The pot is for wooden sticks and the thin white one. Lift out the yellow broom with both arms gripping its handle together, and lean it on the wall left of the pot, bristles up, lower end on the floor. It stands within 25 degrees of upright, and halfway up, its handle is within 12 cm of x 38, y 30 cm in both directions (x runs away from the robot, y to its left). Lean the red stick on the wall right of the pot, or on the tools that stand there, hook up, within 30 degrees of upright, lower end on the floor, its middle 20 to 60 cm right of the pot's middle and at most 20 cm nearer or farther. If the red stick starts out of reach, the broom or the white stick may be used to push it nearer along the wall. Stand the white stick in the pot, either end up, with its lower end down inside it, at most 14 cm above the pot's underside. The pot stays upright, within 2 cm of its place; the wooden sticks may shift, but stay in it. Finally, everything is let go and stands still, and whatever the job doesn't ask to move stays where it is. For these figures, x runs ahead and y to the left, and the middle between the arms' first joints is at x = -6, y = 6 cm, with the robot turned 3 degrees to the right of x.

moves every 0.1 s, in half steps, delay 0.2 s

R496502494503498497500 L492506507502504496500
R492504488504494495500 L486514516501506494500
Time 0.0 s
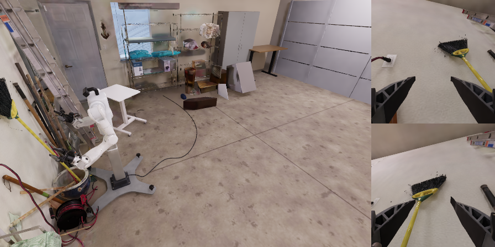C533 R174723638461422451435486575083e269764710 L222751530428433484471508595084e318767595

R490506478508490493500 L476524528502510490500e485504524
R487508472510488492500e487500505 L469532534504514486500e480504528
R484508464512484488500e481500507 L457540546508518484500
R477510459514482484500 L445548556507522479500
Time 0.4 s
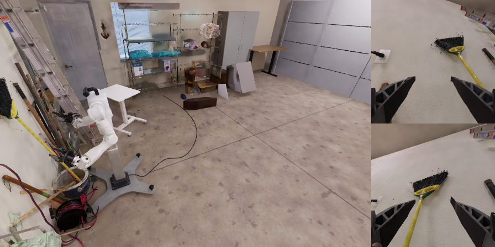C533 R172725635459426446431486571083e267764712 L218755534423438488478509597084e318767597

R476512447519478482500 L438558568508526473500
R472514441523476480500 L433566573509528471500
R472512441521474479500 L432566575507528470500e482504501
R472512441520474481500 L432564572507528470500e477504494
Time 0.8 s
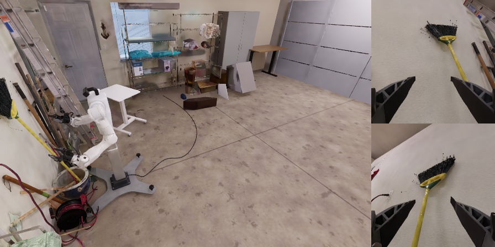C533 R166729624458442430419489557083e259763715 L204768549411455501499505600084e315767598

R470514440523474480500 L430560576508530473500
R468514441523474480500 L430562576508530473500
R468512441520474481500 L431560569506530472500
R468514441520476481500 L428560570506530472500
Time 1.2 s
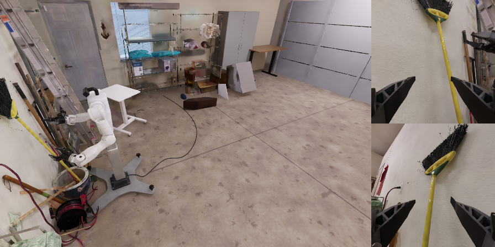C533 R161733613464459416409495542083e248761716 L192780563405472517518498598084e311768597

R470512446519478482500 L433554564505526474500
R473508454518480484500 L438546557506524477500
R477506463515484487500 L451536544504520482500
R481504469511486490500 L458528534502516486500
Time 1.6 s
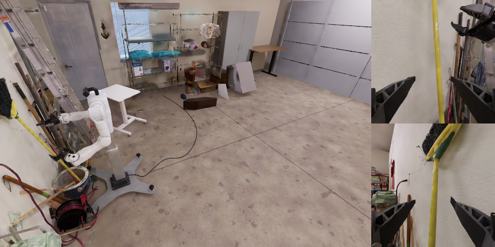C533 R155737602474477406403505525083e234758713 L179794578407491535536486592084e303768592

R488502479507492494500 L473516521502510492500
R491498487503496497500 L482508511502506496500
R496502489502496496500 L487508509502504496500
R496502489502496496500 L488508512500504496500
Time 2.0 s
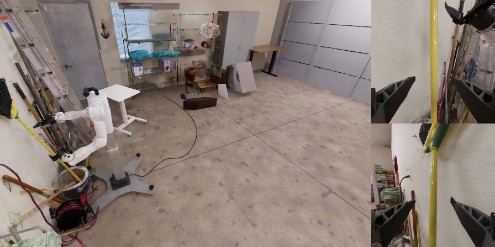C533 R152739596481486403402509518083e226755709 L172800584410498544544480588084e295768589

R497500492 L491504509
R499496497 L497500503
hold
hold
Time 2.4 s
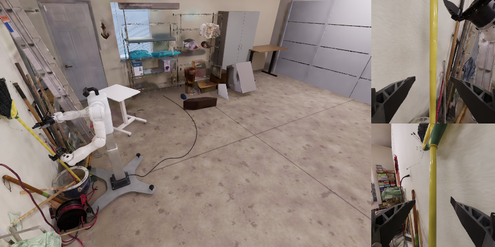C533 R151739595482487403402511517083e224755708 L171801586411500546545480587084e293767588

R498496481500498500493 L482500509500500500493
R493494462500498500493 L463500518500500500493
R491492447499500502484 L448496527501500503485
R489490442499500502488 L442494526500500504488
R490488440500500500481 L441492528499502502481
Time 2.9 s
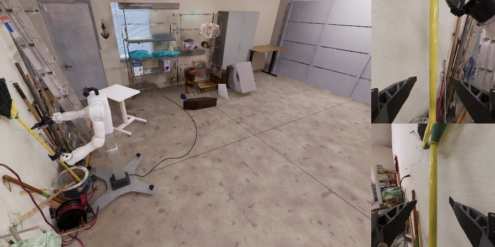C533 R150739589482487402402510516072e222754703 L165801589411500546545480587073e288766589

R489488442500500500486 L441490528500500500486
R492490455498500499486 L452490524499500502486
R493492464498500499492 L462492520501500503492
R496496480499500502460 L479494508502500501460
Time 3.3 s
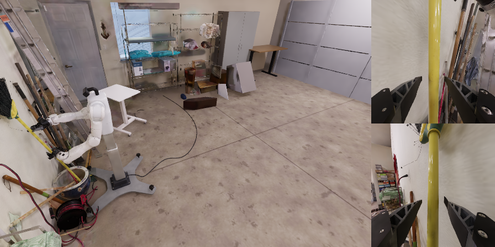C533 R148737579483487402402511516050e219753695 L155801594411500546545480587051e280764589

R499496493499500502460 L491496505500500500460
R498500499500500500467 L497500501500500500467
R498500499500500500477 L499500502500500500477
R498500499500500500477 L499500502500500500477
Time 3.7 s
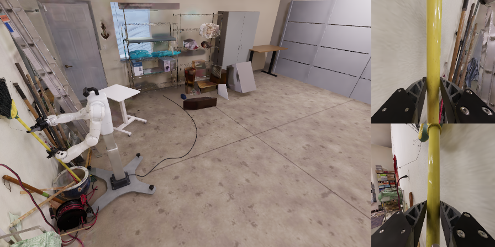C533 R148736576483486402402510516023e218753693 L152801595411499546545480587024e276763589

R498500499500500500477 L499500502500500500477
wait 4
R503480503 L503480503
R509458509 L508460506497500501490
R518426513497500503490 L515428511497500505490
R526408516496500505490 L519414511497500505490
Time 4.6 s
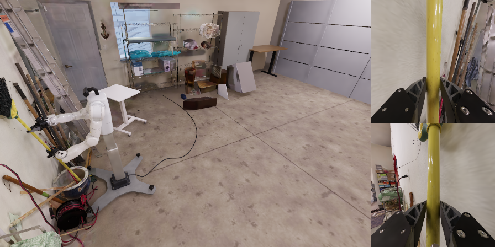C533 R148733577483487402402511516024e217752693 L153797596411500546545480587024e279764591

R528394520496500505490 L521398512497500507490
R528386520496500505490 L521392512497500507490
R523376517496498505490 L516380509497500507490
R518368517496498505490 L512372508497500505490
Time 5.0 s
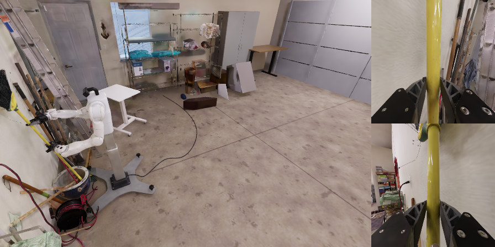C533 R153715580482485403402510517024e216751695 L156779598411500546546482587024e287767594

R510360516494500504490 L506364507
R506352511494500504490 L500356504497500505490
R500348509494498504490 L495350502497500505490
R499342511494498504490 L493346501497500507490
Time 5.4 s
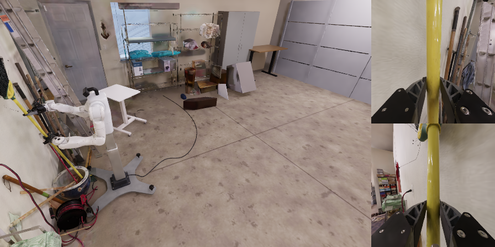C533 R154693583482484403402510516024e211746693 L157758600412500547546483587024e289767596

R509346495 L504348486497500505490
R520348481495500502490 L515352472
R549388441495498502490 L544392434496500505490
R570426411495498502490e492460430 L565430402496498505490
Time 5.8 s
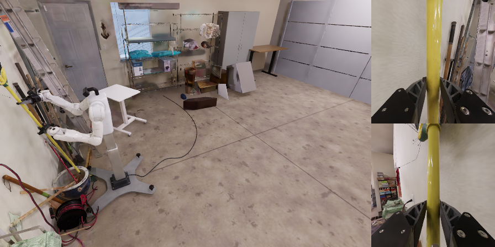C533 R154663582482483403402510517024e202734682 L158728598412501547546483587024e283766592

R582470390e506478434 L577472386496498500490
R584488389500498500490 L579490387
R583506386 L581508386496500498490
R581514387499496497490 L581516386e574488426
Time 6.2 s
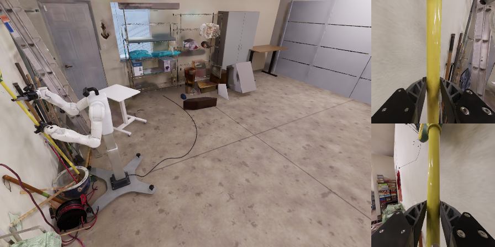C533 R166654565481481404402510517024e201728670 L170719580412500547546484587024e285764582

R564554404 L564556404497500497490e579492448
R550592420e529536489 L550592420
R522628448502500496490e527554519 L527626455503500495490
R506640472 L510638478
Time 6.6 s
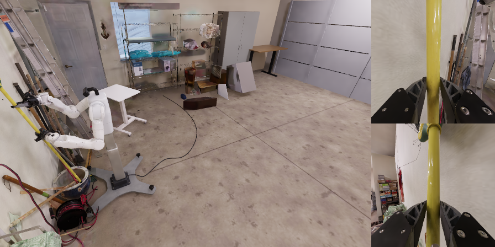C533 R181663542482480404402511516024e207731659 L185729557411502546545485588024e298764572

R496636485503500497490 L502634492
R497624488 L502622492
R498600490 L501598494
R497582492 L502578496
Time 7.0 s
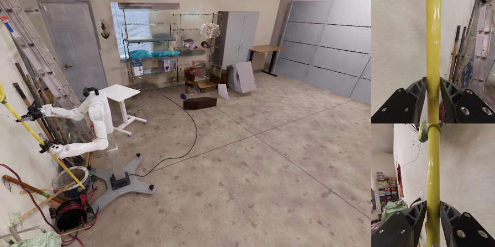C533 R181689538482482403402512516024e212741664 L186754554411502546545484588024e304765574

R498552495 L501550498
R499534497501500498490 L500532500
R500514500 L500512500
hold
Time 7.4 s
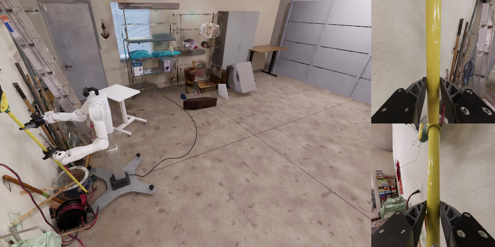C533 R180701536482483403402513516024e214745667 L186766553411503546545483588024e304765575

R502494501 L500494500
R502494501 L500494500
R502494501 L500494500
R502494501 L500496500
R502496501
hold
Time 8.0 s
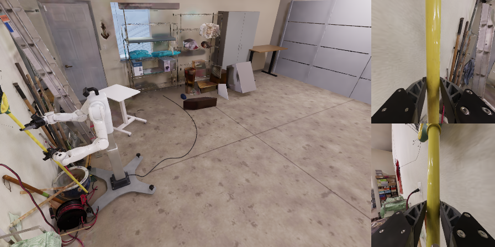C533 R180703536482483403402513516024e215746667 L186768553411503546545483588024e304765575

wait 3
R501518498 L502516501
R501536498 L503536499501500498490
R499566497 L503564499
R500584496 L501582498
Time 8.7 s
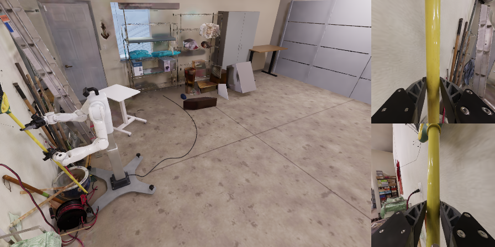C533 R181704536482482403402513516024e215746668 L186769553411502546545484588024e304765575

R500604496 L501602498
R500616496 L501614498
R498612495 L500610500
R494600495505500498490 L498596499504500495490
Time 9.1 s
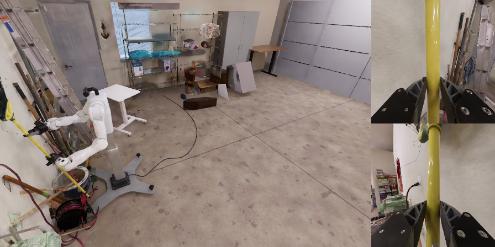C533 R181720536482482403402513516024e219750671 L187785552411502546545484588024e301765575

R490574493 L493572497e464486472
R486556491 L488554492e463484470
R485538489501500498490 L490538484500500496490
R481532489 L487530485
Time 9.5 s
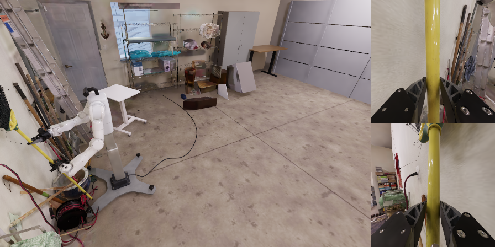C533 R180739535482484403402514516024e221752671 L186804552412502547545482587024e293763571

R479520488501500498490 L483518485500500496490
R475512488502502496490 L480510486
R484502491501502498537 L487502490501498498537
R495498496500500500537 L494498493501498498537
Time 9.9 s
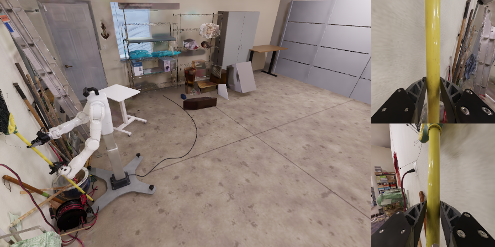C533 R176744533482485403402515516024e221751668 L184808551412504547546480587024e287760568

R498502499502500501530 L500500496501498498530
R496508500503500499511 L503506497501498498510
R496508500 L503508497
R496510500 L503508497
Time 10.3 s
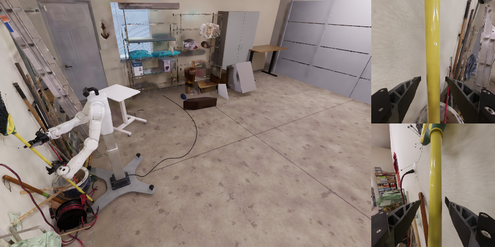C533 R176743532482484403402515515059e221750667 L182807550412504547546481587060e285759567

R497508501 L503506499
R497504501 L503504499
hold
hold
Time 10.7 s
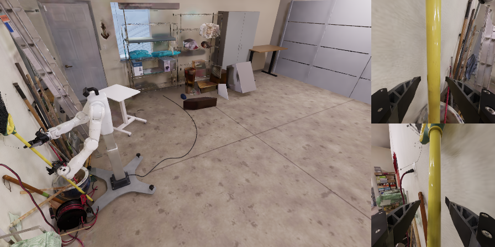C533 R175743532482485403402515516060e221750667 L182808550412504546545480587060e285759567

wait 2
R504504520 L514500493
R508508539 L527500484
R514514566 L548500473
R517516583 L558498470
R507522604503506497500 L575496466
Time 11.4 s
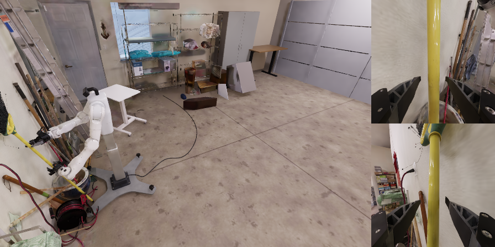C533 R176744537482485403402515516060e221753673 L186808548412504546545480587060e288760566

R496528617506512496500 L588496466496502498500
R477534622509522495500 L568486516491502496500e605510511
R462540617512528492500 L537476568485502493500e622514537
R450542613515532491494 L514480612484508492500
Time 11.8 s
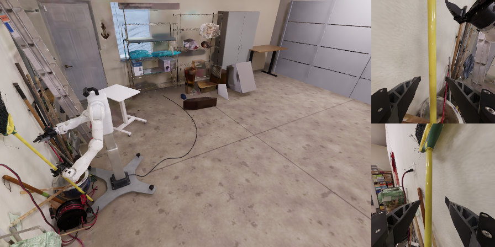C533 R174750561473490404405516526060e226758694 L200804542411505545543482588060e301761567

R444542611516536490494 L496482613485506493500
R443540610516536490493e543506555 L481476617488506497500
R443540608515536491500e542504548 L478472613488504497500
R440542611515536491494 L477470613488504497500
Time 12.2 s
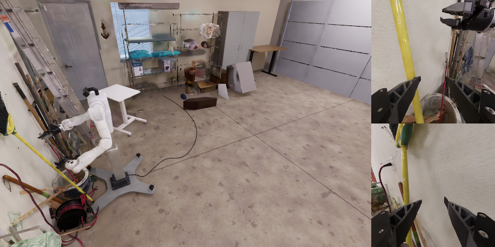C533 R162758584449503414415518550053e233758709 L199799562413515547546490588060e317763575

R441542609516536490500 L475468612487504499500
R441540609516536490495 L474468609487504499500
R442540607515536491500 L474466609487504499500
R441540609517536492495 L472464608487504499500
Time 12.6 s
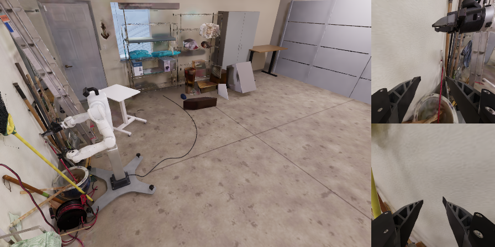C533 R149766607429516431433516573046e238758716 L193794584414522546547498588060e321764583

R441540609518536491500 L471464606489504499500
R441538609516536490495 L471462606489504499500
R438540610516536490500 L471462606487504499500
R438544610516536490495 L469460600487504499500
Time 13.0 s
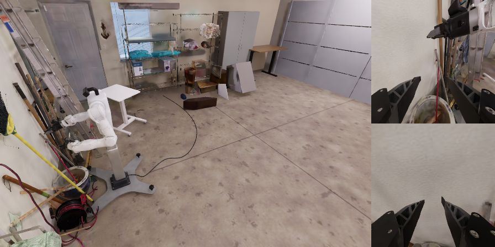C533 R137773627416527452453510588041e240758719 L188789603416528546549504587060e321765589

R438542606515536491500e500510476 L469458591489502499500
R431542598516536490495e486510463 L472462580490502502500
R422546592515536487500 L476466571492502503500
R413546565512530488500 L481474551
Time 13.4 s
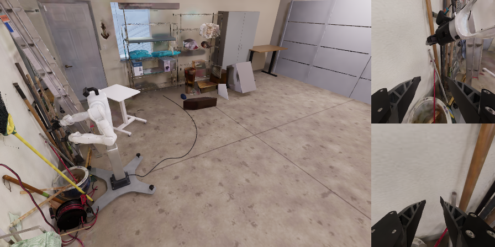C533 R125783650410537479478501597036e239759716 L183784622418535545551511585060e316767595

R409550544512524488500 L483476541497502501500
R418544520510518489500 L487484527
R429536505507512490500 L491486520497502501500
R451524497503508493500 L492490516
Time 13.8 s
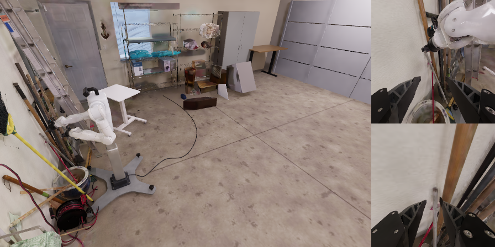C533 R108793663412547501497492600033e230758706 L180780632418537544552514585060e312768598

R463514498503506495500 L492490516
R482506496 L495492511
R494500495 L497496505
R501500494
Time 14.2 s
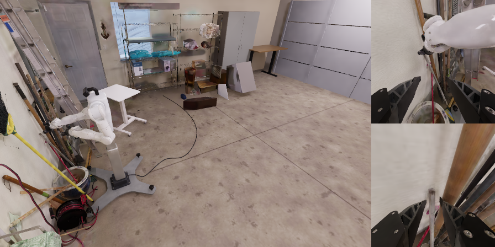C533 R098798664415551508503489599033e221755698 L179778635418538544552514584060e310768599

R501500494
R501500494
R501500494
hold
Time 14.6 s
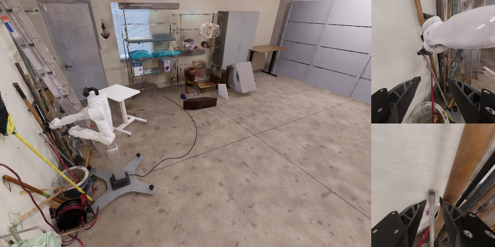C533 R098798664415552508503489599033e220754697 L179778635418537544552515584060e310768599

hold
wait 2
R484510501
R467520500
R459524503
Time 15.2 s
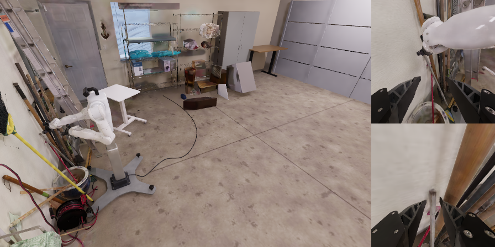C533 R098799663415551508503489599033e220754696 L179778635418537544552515584060e310768599

R459522503
R463520503
R468518503
R470514504
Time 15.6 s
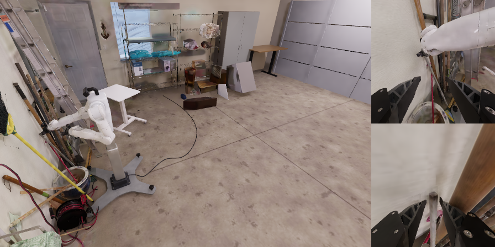C533 R090804664415551508502489599033e214749691 L179778635418537544552515584060e310768599

R472514504
R476510504500500500491
R481510507501500498491
R489504506500500500471
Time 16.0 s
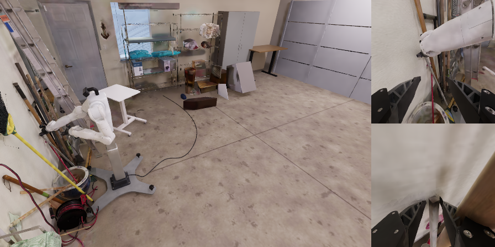C533 R084808664414551507502489599030e207742683 L179778635418537544552515584060e310768599

R496498500500500500475
R500494500500500500478
R500494500500500500478
R499496502499500502478e496494494
